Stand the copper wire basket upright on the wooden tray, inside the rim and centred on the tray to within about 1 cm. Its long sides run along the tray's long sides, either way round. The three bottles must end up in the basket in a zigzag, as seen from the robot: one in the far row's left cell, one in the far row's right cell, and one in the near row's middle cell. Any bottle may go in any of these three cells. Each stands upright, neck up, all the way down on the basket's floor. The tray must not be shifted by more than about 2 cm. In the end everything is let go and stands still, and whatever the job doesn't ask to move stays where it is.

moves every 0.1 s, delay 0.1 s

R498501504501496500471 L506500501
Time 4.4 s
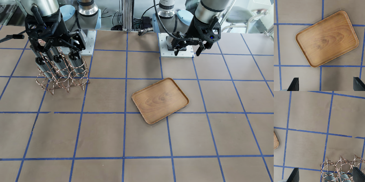C560 R445607340499600496401498483088 L558617360498600504400498495088

R497502509501493500471 L512500502
R491505522503483501471 L530500505
R487508534504474501490 L546500508
R480511549506461502483 L568500511
R475514561507452503500 L584500514
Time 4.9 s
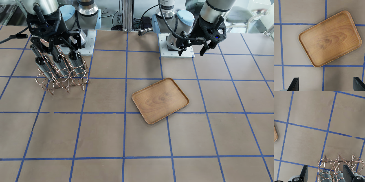C560 R443608344499600497404498472060 L564617361498600504400498495088

R472516569508445504500 L597500516
R469518575508440505500 L604500517
R468519577507438506500 L608500518
R468519578507437507500 L609501519
R467519578506437508500 L610501519
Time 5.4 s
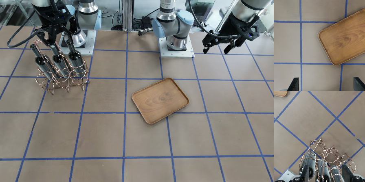C560 R435612364494600503435499424059 L592617365498600504400498495088

R467519578505437509500 L610501520
R469518573504441509500 L603500519
R471517568503445508500 L596500517
R476515556502454507500 L580499514
R480513547501462506500 L567499511
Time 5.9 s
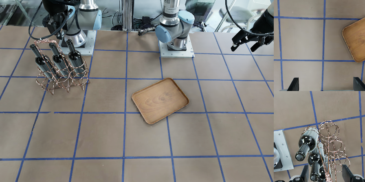C560 R426618387484599501492500400059 L624617370498600504400498495088

R486509533500472504500 L548499508
R490507523500481503500 L534499505
R494504514500488502500 L521499503
R496502508500493501500 L512499501
R498501504500497501500 L507500500
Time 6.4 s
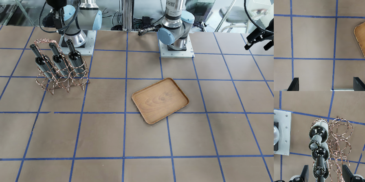C560 R422620397480598496520501402059 L637617372498600504400498495088

L504500500
L502500500
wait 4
R499506501
R498512503
R496529507
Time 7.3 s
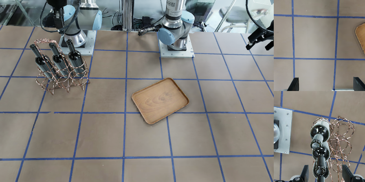C560 R421621398479598496522501403059 L639617372498600504400498495088

R493544511
R493560512
R493570511
R495569508
R497565505
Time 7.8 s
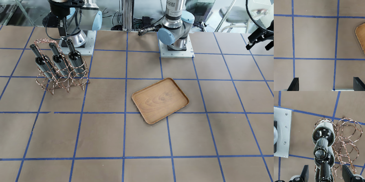C560 R419634400479598496522501402059 L639617372498600504400498495088

R499553497
R502543490
R502530487
R503521487
R502512491
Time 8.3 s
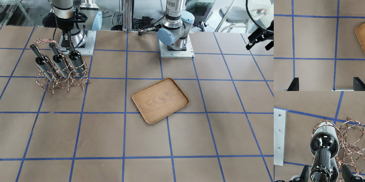C560 R419650399479598496522501402059 L639617372498600504400498495088

R502507494
R501504497500500500460
R501502499500500500460
R500501499500500500460
hold
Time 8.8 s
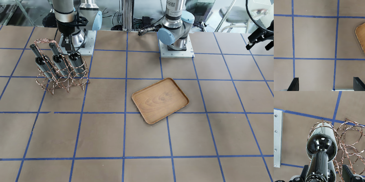C560 R420652397479598496522500402053 L639617372498600504400498495088

R500500500500500500460
R500500500500500500468
R500500500500500500470
R500500500500500500470
R500494500500500500470
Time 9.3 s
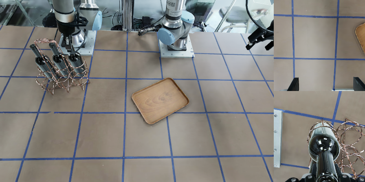C560 R420652397479598496522500402030 L639617372498600504400498495088

R500488500
R500469500
R500451499
R500431499
R500417500
R500416500
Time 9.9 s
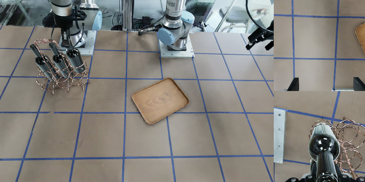C560 R420640397479598496522501402030 L639617372498600504400498495088

R500419500
R504432492
R507444484
R512462469
R516476456
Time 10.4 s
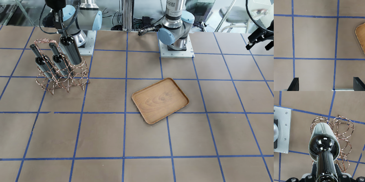C560 R420620396479598496522501402030 L639617372498600504400498495088

R515487448
R514493444
R510502450
R507510458
R504513471
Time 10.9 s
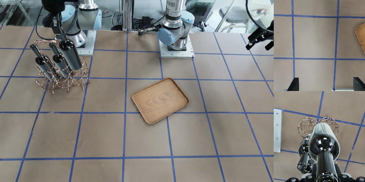C560 R424617382479598496522501403030 L639617372498600504400498495088

R502513481
R501509489
R501506495
R500503498
R500501499
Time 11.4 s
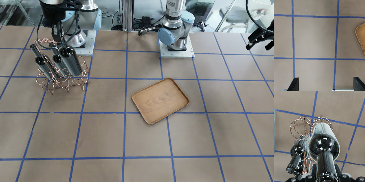C560 R425620376479598496522501402030 L639617372498600504400498495088

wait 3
R500507501
R499515502
R499534502
R499552501
R499566501
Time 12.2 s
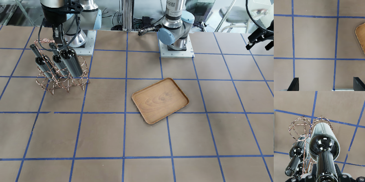C560 R425624376479598496522501402030 L639617372498600504400498495088

R499576501
R499573501
R499567501
R499551501
R500537501
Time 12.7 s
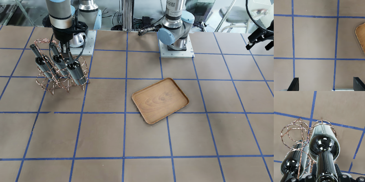C560 R425644376479598496522500402030 L639617372498600504400498495088

R500522500500500500528
R500512500500500500528
R500506500500500500528
R500503500500500500528
R500502500500500499524
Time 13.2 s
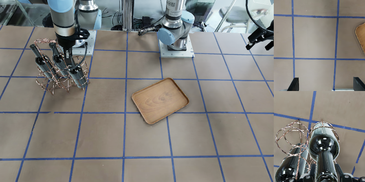C560 R425651376479598495522500402043 L639617372498600504400498495088

R500501501500500499508
hold
hold
R500492500
R500486500
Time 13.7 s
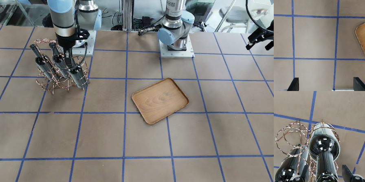C560 R425652376480598495522500402058 L639617372498600504400498495088

R500466500
R500448499
R500429499
R500416499
R495415501
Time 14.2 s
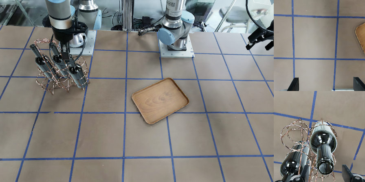C560 R425641376480598496522500402058 L639617372498600504400498495088

R490418503501500499500
R475434509501500495500
R461449513502500492500
R442466519503501487500
R427479523504501484500
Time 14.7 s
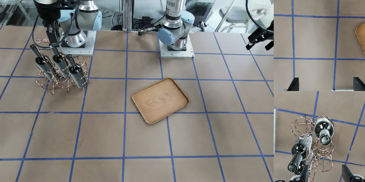C560 R418618378485599497522501402058 L639617372498600504400498495088

R417488526504501481500
R411494528504500480500
R417499526503500482500
R424503524502500483500
R439512517501500487500
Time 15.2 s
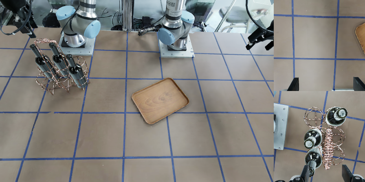C560 R395616385502600502522501402058 L639617372498600504400498495088

R451520512501500491500
R467521507501500494500
R479520504501500497500
R488514502
R493508501
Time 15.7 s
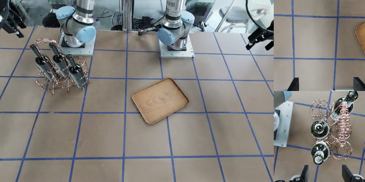C560 R382621388511599503522500402059 L639617372498600504400498495088

R496504500
R498502500
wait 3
R500507501
R500514502
R499534505
